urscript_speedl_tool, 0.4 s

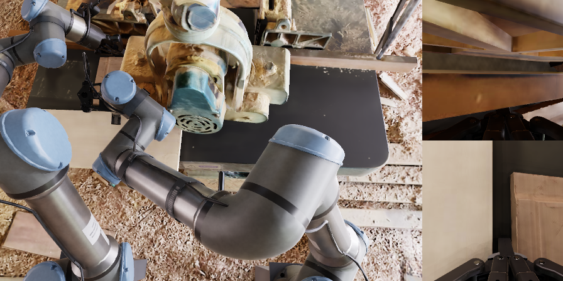R -330 857 437, -34 90 28, 4 -28 96, 0. L -324 858 650, 55 83 14, 84 -55 -4, 0. Camera 878, -3 94 35, 100 3 0

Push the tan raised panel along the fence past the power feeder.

speedl(in_tool([-0.016, 0.001, -0.006, 0.00, -0.02, 0.00]), a=5) # right
rq_move(254) # right
speedl(in_tool([-0.003, 0.014, 0.010, 0.00, 0.00, 0.00]), a=5) # left
rq_move(255) # left
